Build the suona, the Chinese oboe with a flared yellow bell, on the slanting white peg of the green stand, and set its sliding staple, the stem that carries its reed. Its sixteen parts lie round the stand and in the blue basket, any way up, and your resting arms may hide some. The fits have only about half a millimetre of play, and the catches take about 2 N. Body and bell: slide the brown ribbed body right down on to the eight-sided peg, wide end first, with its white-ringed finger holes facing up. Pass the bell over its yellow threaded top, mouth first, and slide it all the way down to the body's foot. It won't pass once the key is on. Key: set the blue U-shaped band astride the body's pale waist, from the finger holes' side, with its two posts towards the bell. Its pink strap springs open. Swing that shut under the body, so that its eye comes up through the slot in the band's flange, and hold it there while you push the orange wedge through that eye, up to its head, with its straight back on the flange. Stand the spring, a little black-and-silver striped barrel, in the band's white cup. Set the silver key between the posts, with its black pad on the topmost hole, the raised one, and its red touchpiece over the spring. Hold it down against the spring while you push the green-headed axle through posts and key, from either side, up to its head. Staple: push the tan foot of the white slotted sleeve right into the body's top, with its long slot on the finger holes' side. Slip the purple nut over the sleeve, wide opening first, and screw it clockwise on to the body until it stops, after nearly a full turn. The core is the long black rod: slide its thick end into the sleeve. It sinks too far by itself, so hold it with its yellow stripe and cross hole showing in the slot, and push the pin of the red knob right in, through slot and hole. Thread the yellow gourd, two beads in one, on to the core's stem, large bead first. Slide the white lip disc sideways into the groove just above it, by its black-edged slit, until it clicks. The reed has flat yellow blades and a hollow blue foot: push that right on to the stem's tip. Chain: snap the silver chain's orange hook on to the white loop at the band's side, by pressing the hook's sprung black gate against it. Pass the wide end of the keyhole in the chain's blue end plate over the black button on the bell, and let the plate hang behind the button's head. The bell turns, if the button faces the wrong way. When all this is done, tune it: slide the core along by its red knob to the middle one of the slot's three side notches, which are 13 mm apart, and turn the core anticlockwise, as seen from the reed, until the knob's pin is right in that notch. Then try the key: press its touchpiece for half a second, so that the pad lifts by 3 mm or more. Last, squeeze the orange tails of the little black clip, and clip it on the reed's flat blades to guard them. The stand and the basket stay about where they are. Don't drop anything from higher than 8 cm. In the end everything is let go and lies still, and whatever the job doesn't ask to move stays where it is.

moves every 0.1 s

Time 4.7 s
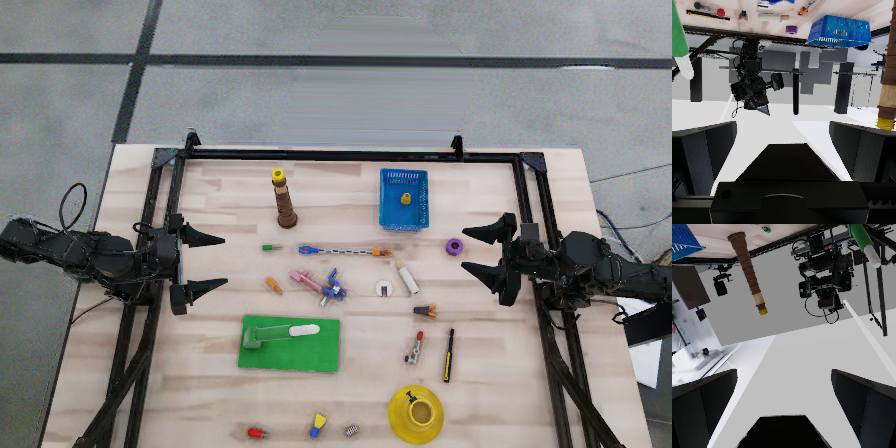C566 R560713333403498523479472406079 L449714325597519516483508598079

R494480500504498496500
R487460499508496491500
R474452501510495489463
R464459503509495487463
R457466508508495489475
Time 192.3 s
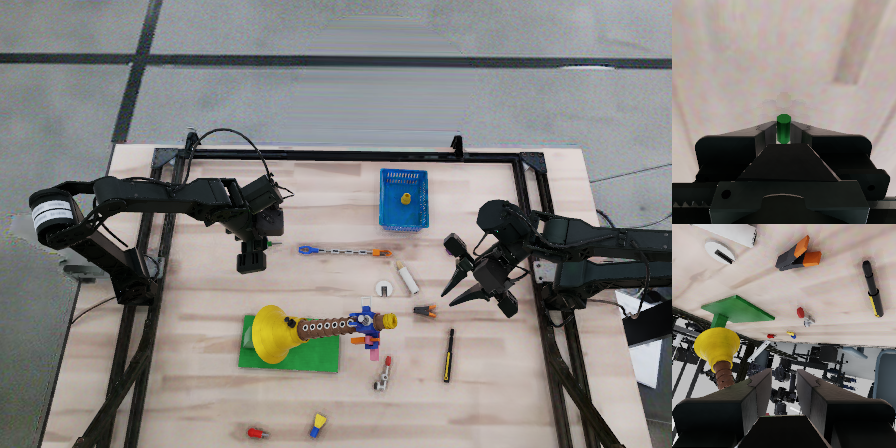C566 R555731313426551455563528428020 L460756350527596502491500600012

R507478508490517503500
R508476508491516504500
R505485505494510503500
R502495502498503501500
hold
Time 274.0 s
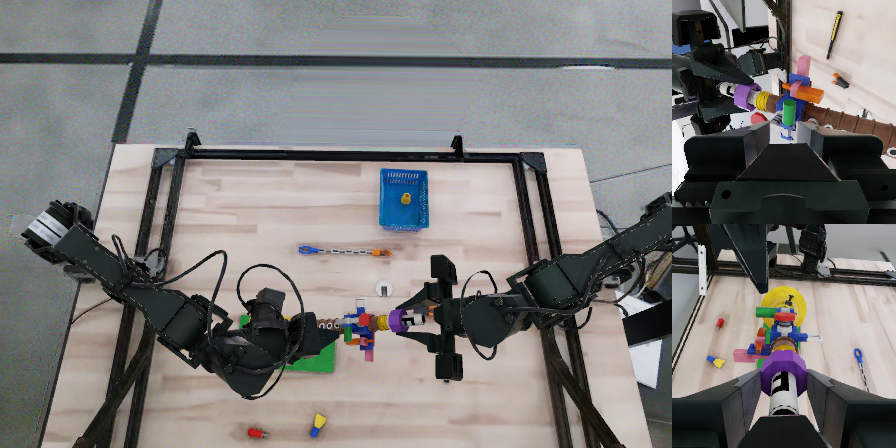C566 R525696293417556504499492600036 L502694287587545522454589502022

R495503501
R497502501
R497503500
R497503500
R497503500
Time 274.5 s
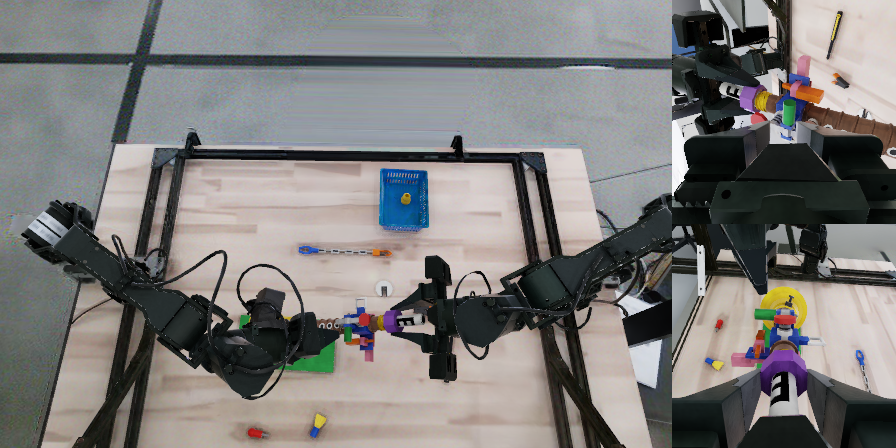C566 R523697293417556504499492600036 L502694287587545522454589502022

R497503500
R498501500
R499501500
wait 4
R499501500
R498501500
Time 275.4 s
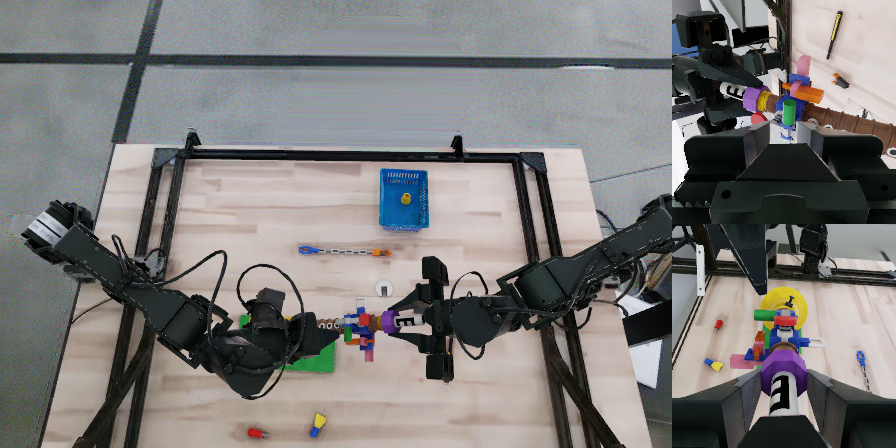C566 R522698293417556504499492600036 L502694287587545522454589502022

R499502500
hold
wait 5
R499501500494504500508
R499502500489508501500
R499501501472519502500
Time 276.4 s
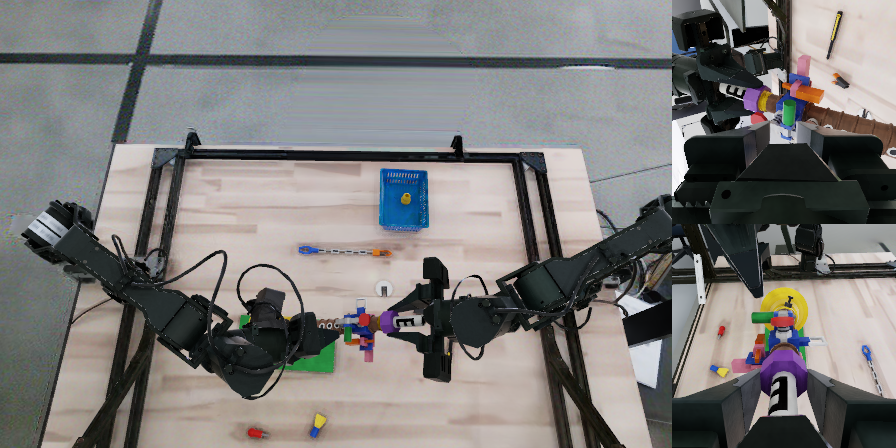C566 R521698293417556504508504600036 L502694287587545522454589502022

R499501501459527502500
R499501501452531502500
R499500500452531502500
R500500500452532502500
R500500500451532503500
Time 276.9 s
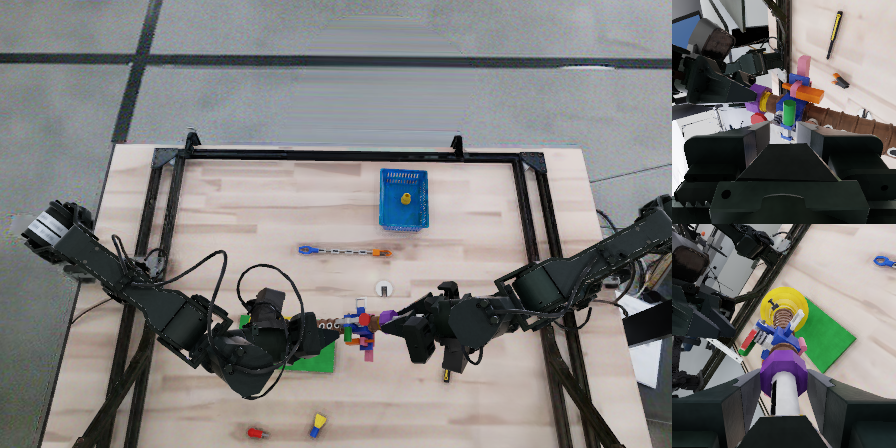C566 R521698294417556505548566559036 L502694287587545522454589502022

R499501500466523502500
R499502500480514501500
R499502499473518501500
R499502500459527502500
R499501500452531503500
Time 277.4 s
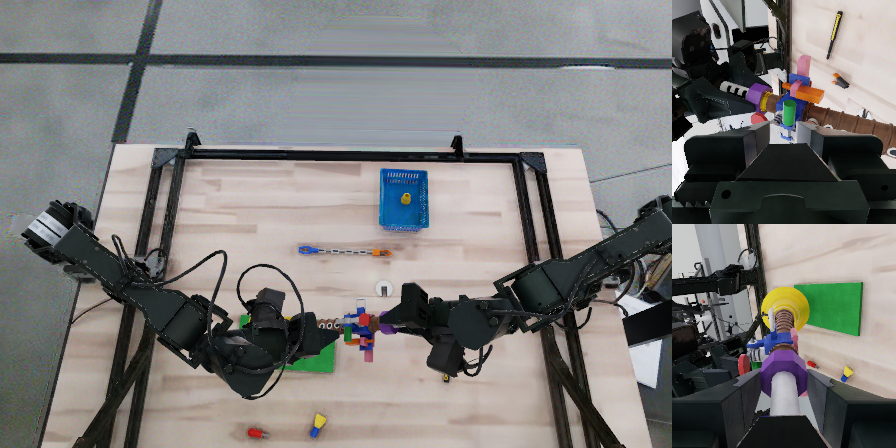C566 R521699295417555506553582481036 L502694287587545522454589502022

R500501500452531503500
R500501500451532502500
R500501500452531502500
R499501500466522501500
R498501499479513501500
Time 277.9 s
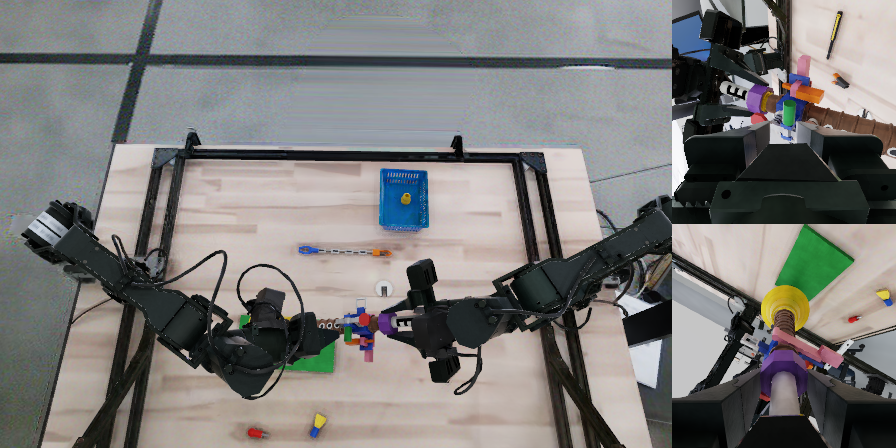C566 R522700294417556506523543413036 L502694287587545522454589502022

R499501499473518501500
R499501500460527502500
R499501500453531502500
R500501500454530502500
R500501500472518501500
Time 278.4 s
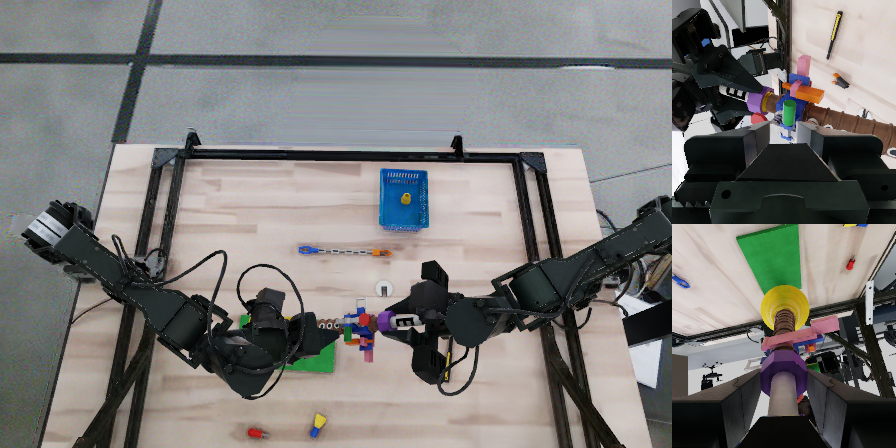C566 R522701294418557507479480404036 L502694287587545522454589502022

R500501500491506500500
hold
hold
hold
hold
R500500500494503500500
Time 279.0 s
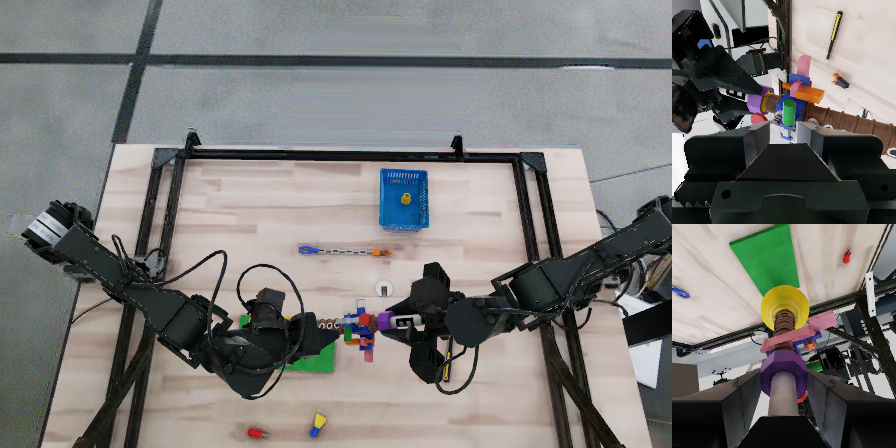C566 R522701294418557506476477406036 L502694287587545522454589502022

R499500501488507501500
R499500500482511501500
R500501500480513501500
R500500500487509501500
R500501500496503500500
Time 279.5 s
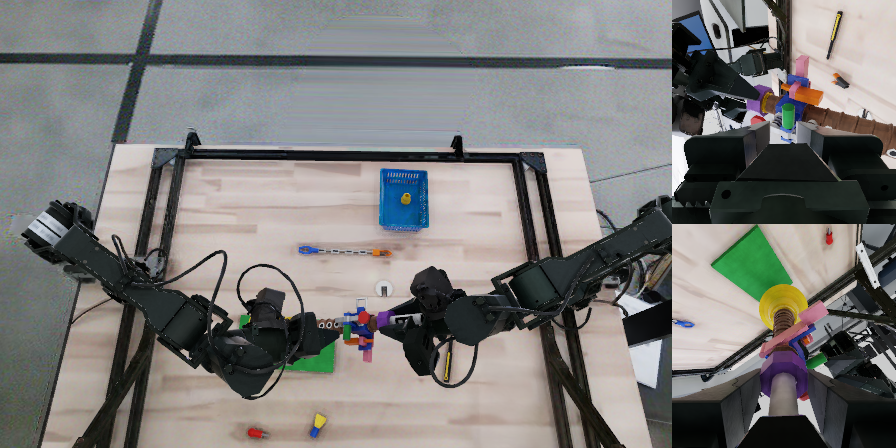C566 R521701293418557506463454419037 L502694287587545522454589502022

R500501500500500500508
hold
hold
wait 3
R500500500495503499500
R499499501489507499500
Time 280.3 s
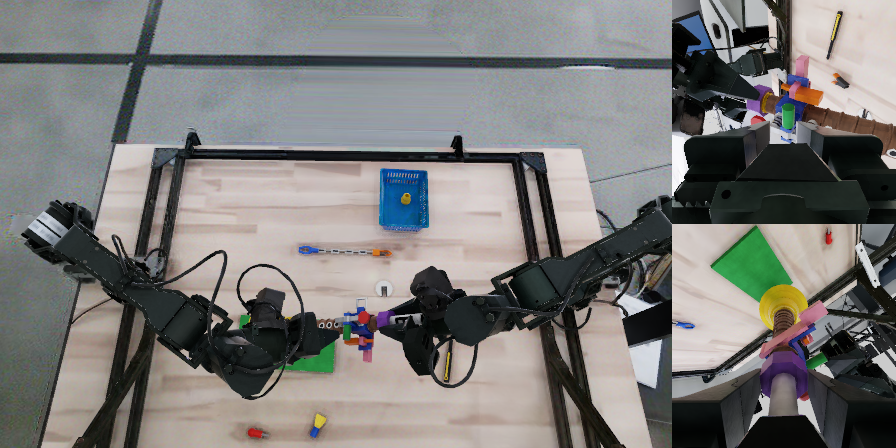C566 R522701293418558506461452422037 L502694287587545522454589502022

R499499501489507500500
R499499500491506501500
R500499500495503501508
hold
hold
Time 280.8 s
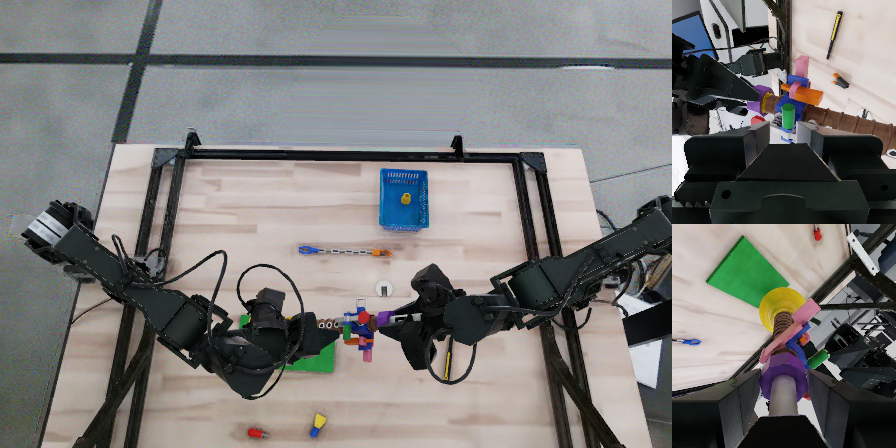C566 R522701293419558504456443430038 L502694287587545522454589502022

hold
hold
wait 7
R500500500500500500514
R500500500500500500512
R500500499501500500508
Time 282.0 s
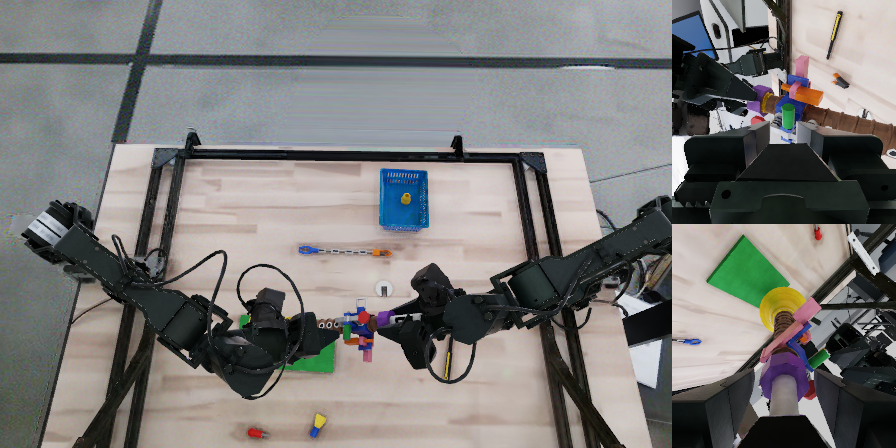C566 R521701293419558505455444431049 L502694287587545522454589502022

hold
hold
hold
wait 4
R508494500
R517489500
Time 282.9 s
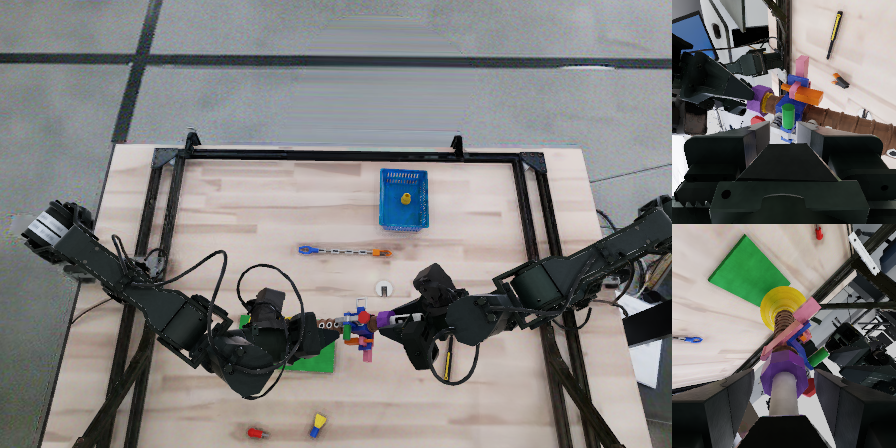C566 R523700293419558505456444430050 L502694287587545522454589502022

R521486499
R521485499
R521485498
R521485499
R521486499
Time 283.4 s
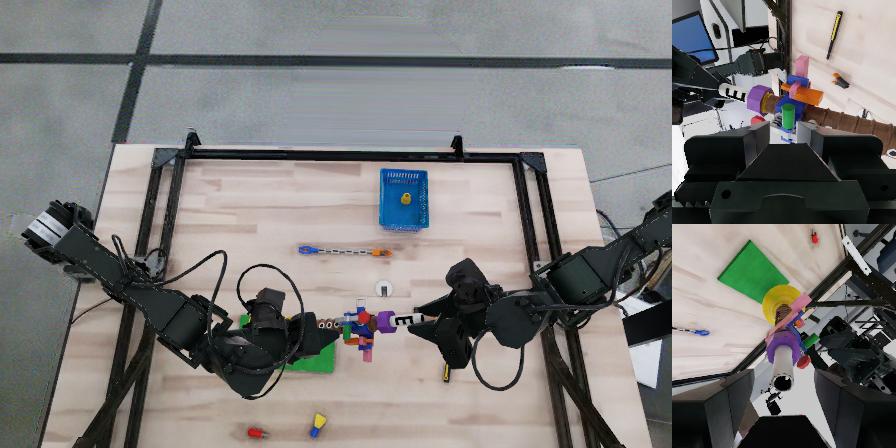C566 R534692292419558505456444430050 L502694287587545522454589502022

R522486499
R513491499
R504496500
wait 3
L499503497501501501500
L497509492504504503500
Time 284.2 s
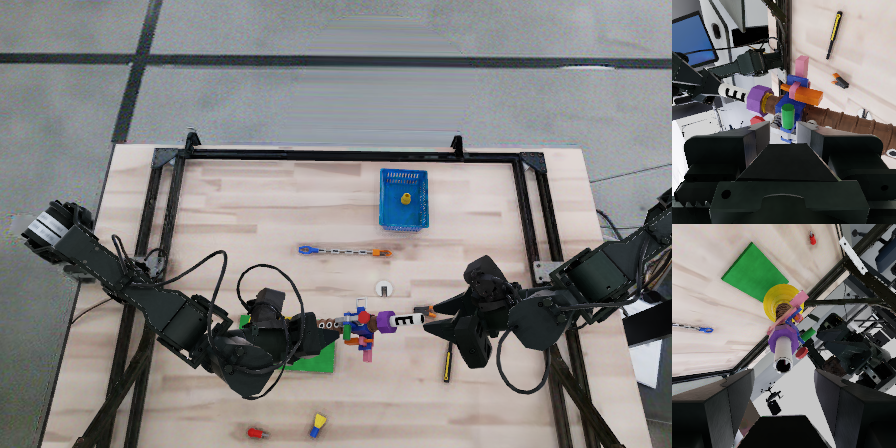C566 R538689292419558505456444430050 L501695286587545521454588503022

L494518483509509505500
L490528475514514508500
L485534469518519509500
L480540465521522510500
L475545463524525511500
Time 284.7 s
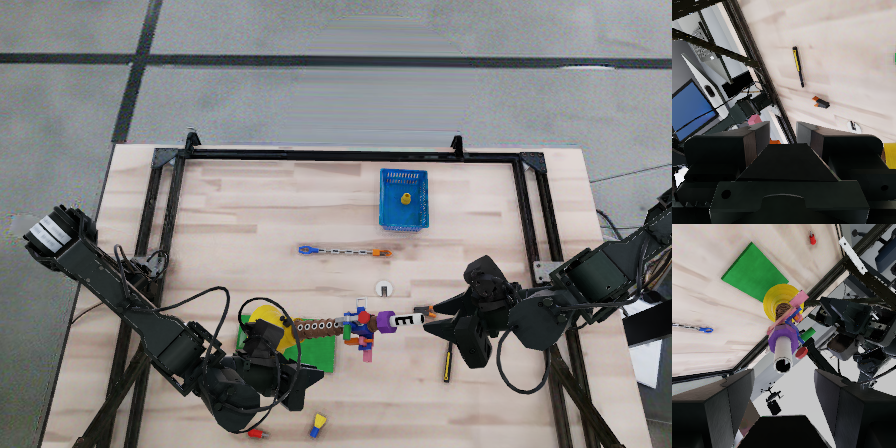C566 R538689292418558505456444430050 L494711272584553509448575541022

L470547463526528511500
L465549465527529510500
L462550468527530510500
L460549472527531509500
L459546478526530507500
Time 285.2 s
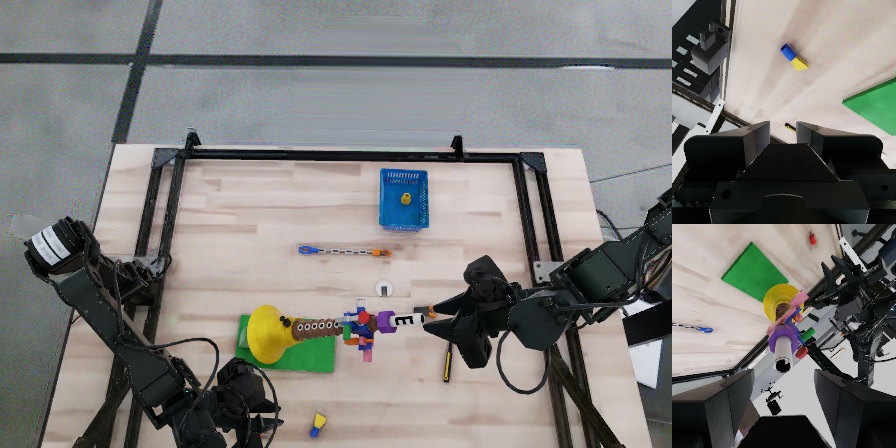C566 R538689292418558505456444430050 L474735256575566494474537589022

L459543483524529506500
L462538487522527505500
L467533492519524504500
L472526495516520503500
L479519497512515503500
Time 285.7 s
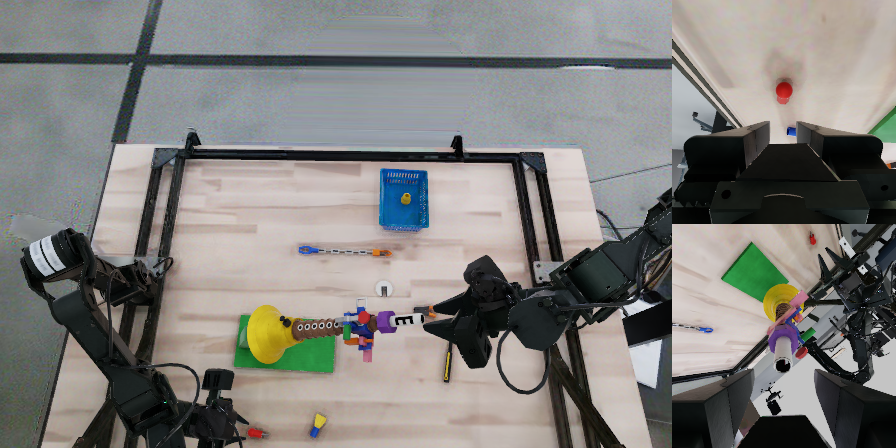C566 R538689292418558505456444430050 L458751252566574488511507599022

L488511499507508502500
L495505500503503500500
L499502500
hold
hold
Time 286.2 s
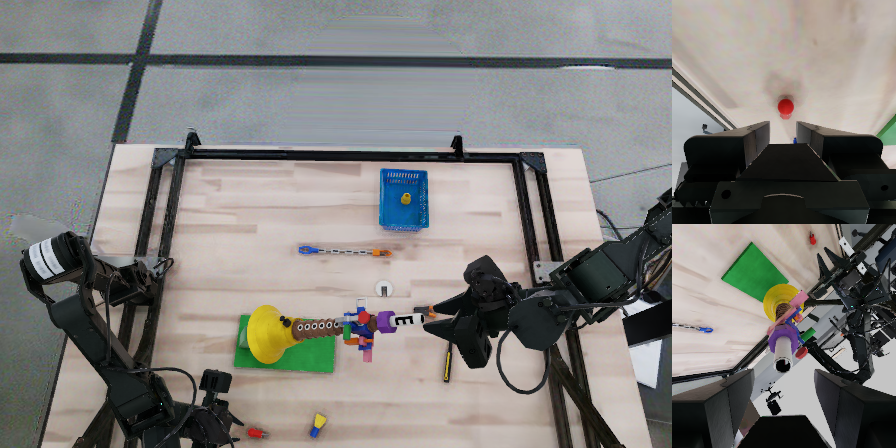C566 R538689292418558505456444430050 L454754251565575488518501598022

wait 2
L502503500500501501505
L505506499500501501505
L506507500
L505507500
L505506499499501500500
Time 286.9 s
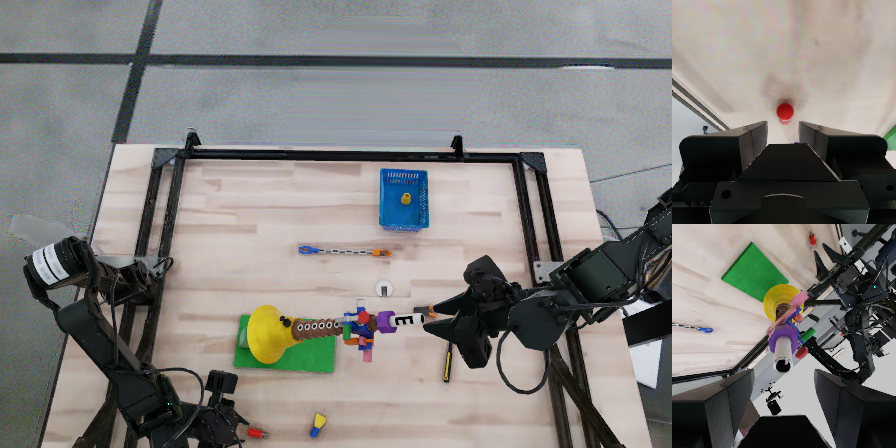C566 R538689292419558505456444430050 L457757251564576487519501598027

L504505500
L504504499
L503504499
L503504499
L503503499
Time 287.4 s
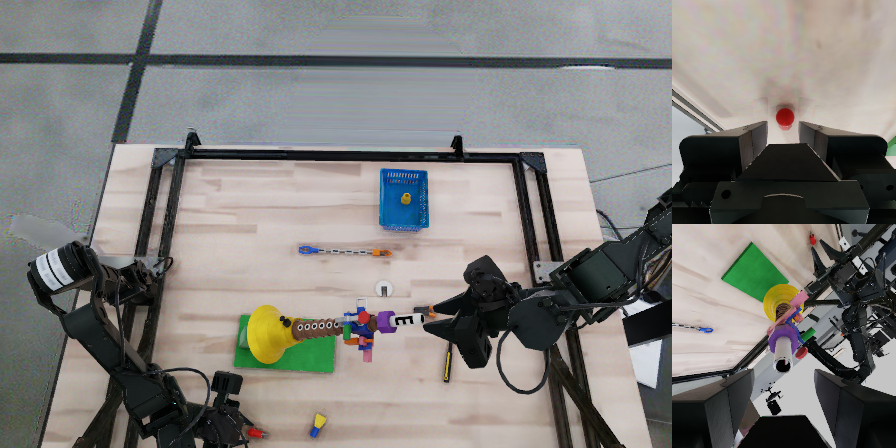C566 R538689292419558505456444430050 L458759251564576486519502598027

L503503500
L503503500
L503502499
L502503499
L502503499
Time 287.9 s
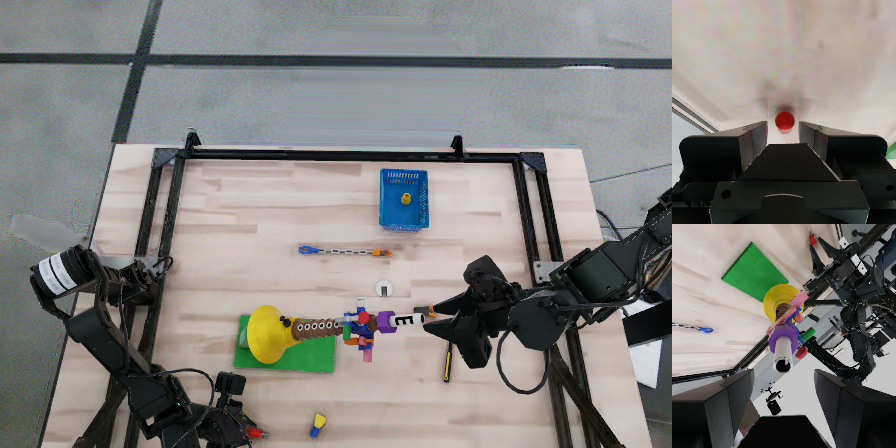C566 R538689292419558505456444430050 L459760251564576486519502598027

L502502499
L502503499
L502503499
L503503499
L503503500
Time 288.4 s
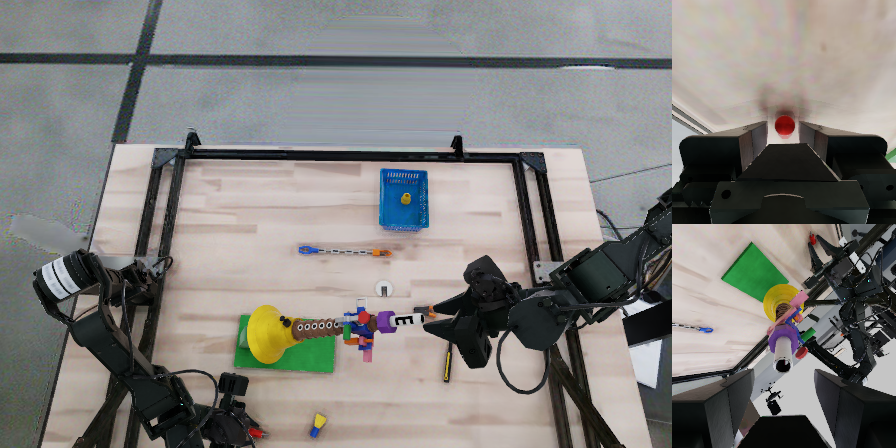C566 R538689292419558505456444430050 L461762251564576486519502598027

L502501499
hold
hold
hold
L500500500500501500473
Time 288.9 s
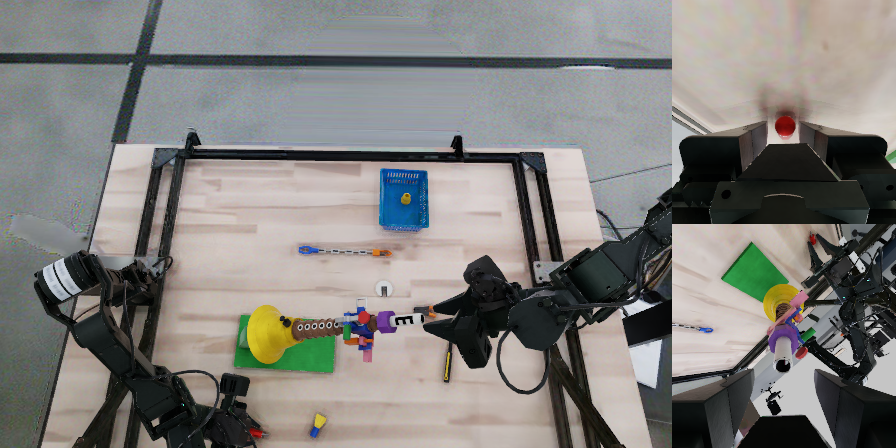C566 R538689292419558505456444430050 L461762250564576486519502598022

L500500500500501500473
L499500500500500500484
L500500500500500500484
L500500500500500500484
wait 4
L500494501
L500488501
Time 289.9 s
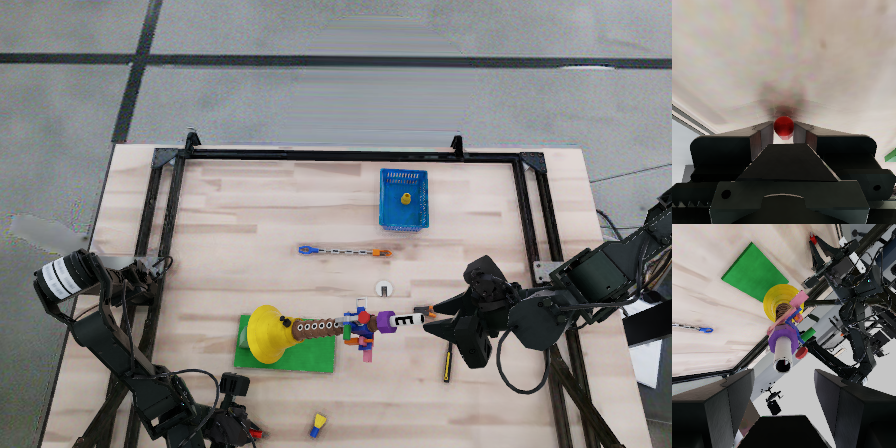C566 R538689292419558505456444430050 L461761250564576486520502598016

L500489500
L500489500
L500488500
L500490500
L500496501
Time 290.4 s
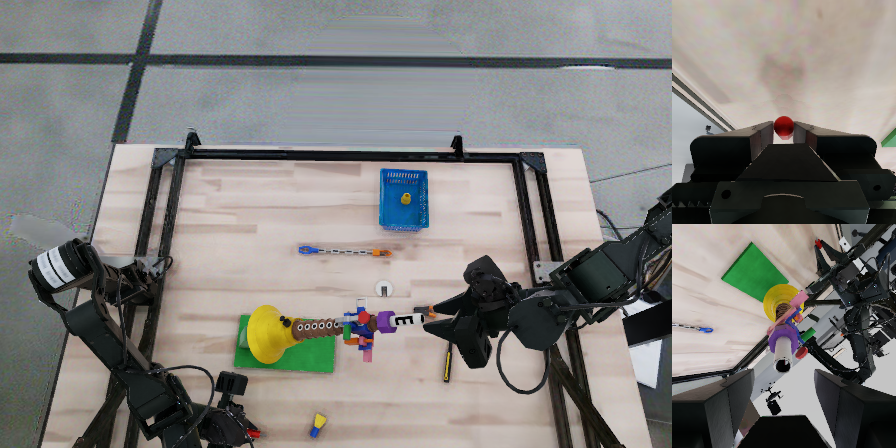C566 R538689292419558505456444430050 L461756250564576486520502598016

hold
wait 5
R512509502494499495500
R524519503489499490500
R520517503491499491500
R521515503491500492500
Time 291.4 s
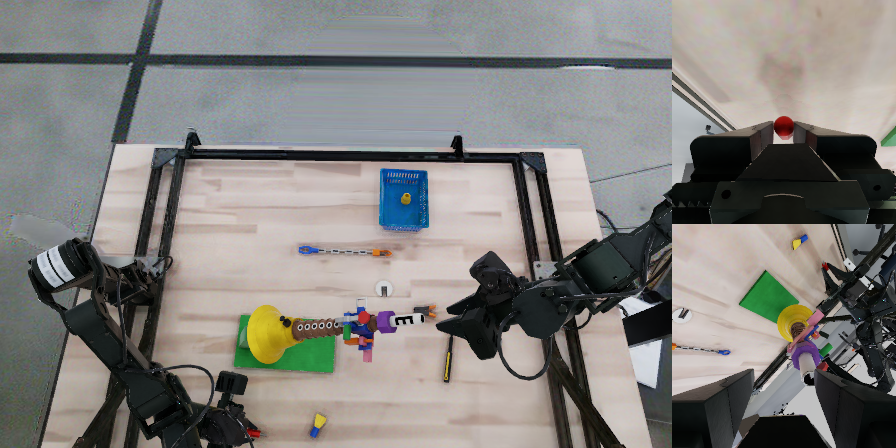C566 R545694293425566498450441436050 L461756250564576486520502598016

R526518503490500491500
R522515502492501492500
R521516502491501491472
R525519502489502489472
R519515501492501491482
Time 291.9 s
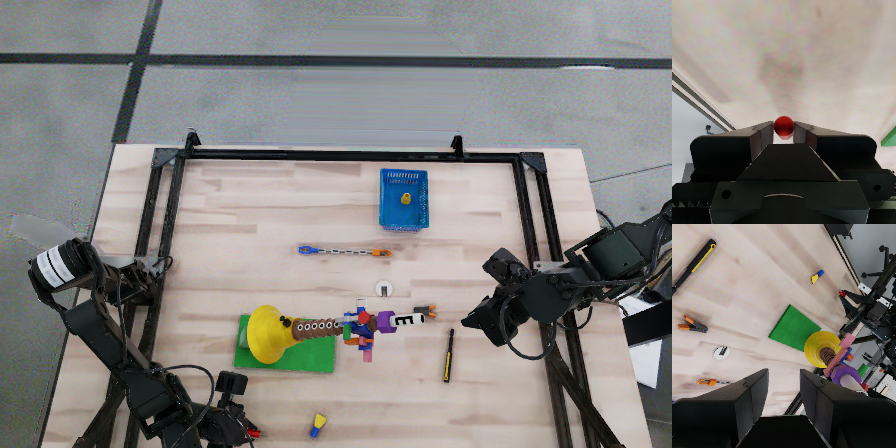C566 R558702294436576487439441447024 L461756250564576486520502598016

R516516500493502491500
R517522499490503489500
R517528498488505486500
R513528497489505486500
R508527497489506486500
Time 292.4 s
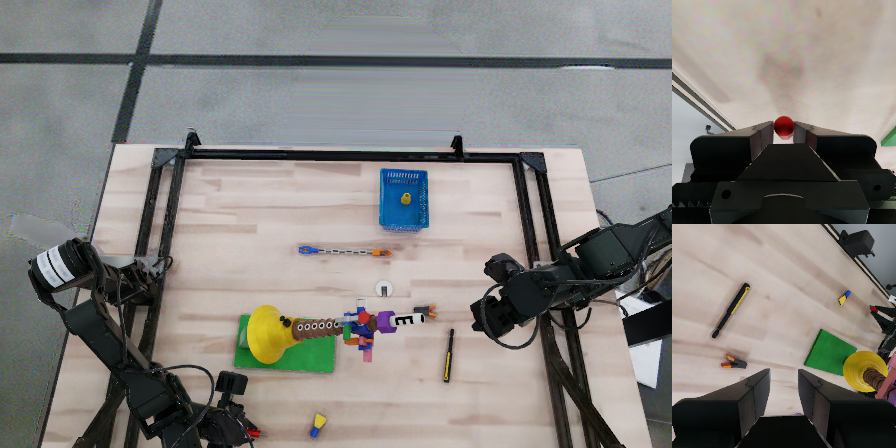C566 R565714293452585478424447461022 L461756250564576486520502598016

R505528496489507486500
R501528496490508486500
R499529496490508486500
R497530498490509486500
R495530498490509486500
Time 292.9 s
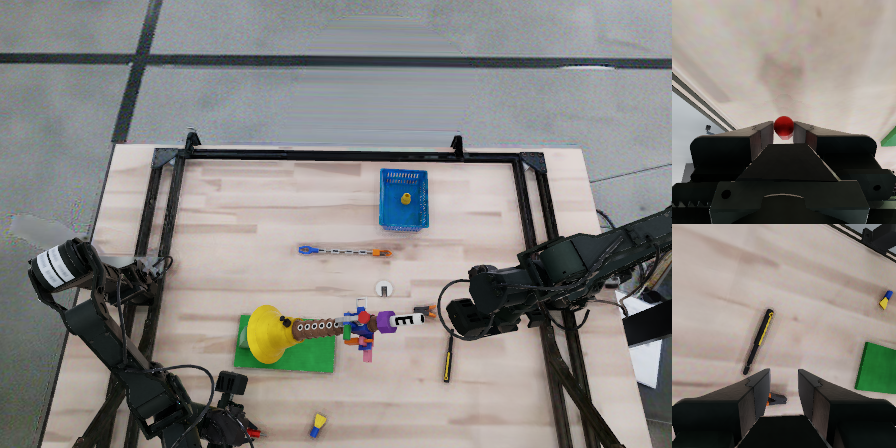C566 R565726292468589469410461480022 L461756250564576486520502598016

R494530500491510487500
R493530500491510487500
R495530501491510487500
R497528502491510488500
R499518502494506493500
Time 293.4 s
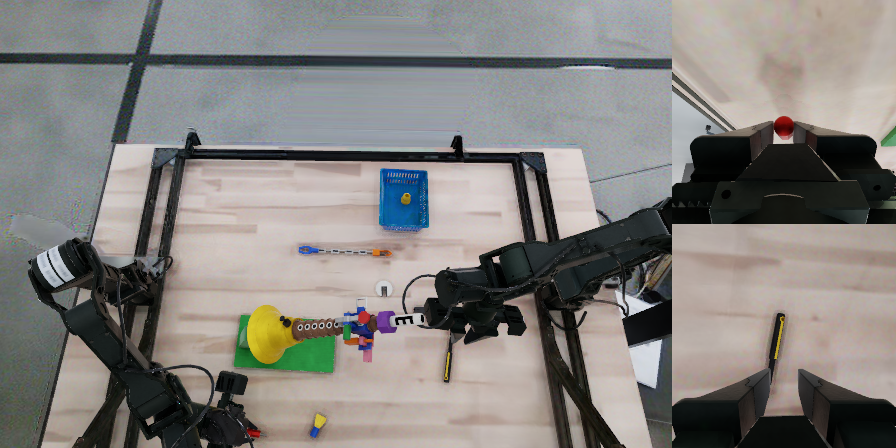C566 R562742292482590459402481502022 L461756250564576486520502598016

R499515501494506494500
R499515501494506493500
R500516502494506492500
R501510501497504495500
R501508501497504496500
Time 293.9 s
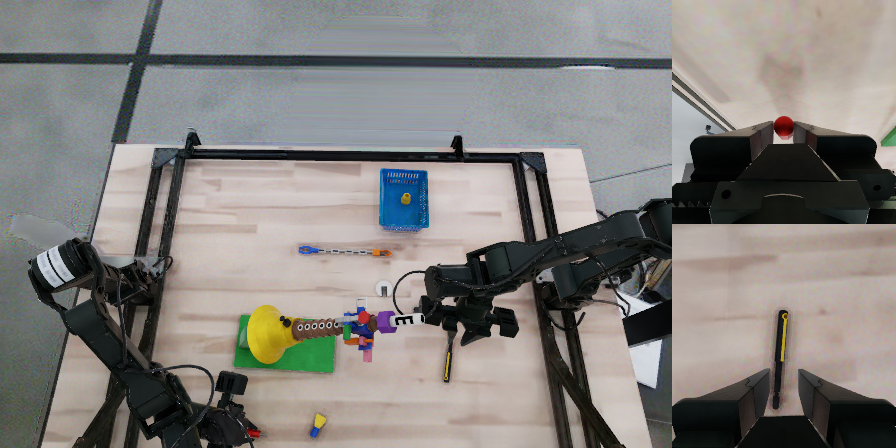C566 R562748292487587453401492512022 L461756250564576486520502598016

R500508501497504496500
R501508501497503496500
R501506500497502497500
R501505501498503498500
R501506501498503498500
